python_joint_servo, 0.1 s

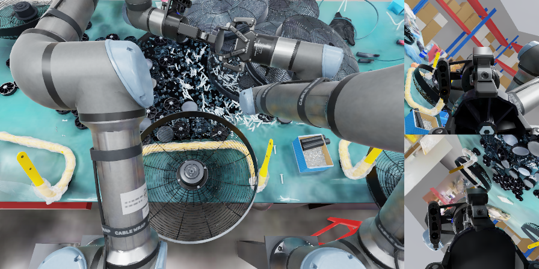R joints -75 -119 -114 40 140 125, 594 -47 377, 41 90 -14, -69 20 -70, 66. L joints -87 -142 -47 -178 31 140, 593 -50 377, -47 -88 6, -61 37 70, 64. Camera 86 -5 819, 42 0 -91, 0 -100 0
right.servo_j([-1.306, -2.076, -1.983, 0.698, 2.444, 2.184])
right.gripper.move(0.066)
left.servo_j([-1.513, -2.482, -0.814, -3.102, 0.548, 2.452])
left.gripper.move(0.064)

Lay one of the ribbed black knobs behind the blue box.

right.servo_j([-1.306, -2.076, -1.983, 0.699, 2.443, 2.184])
right.gripper.move(0.026)
left.gripper.move(0.030)
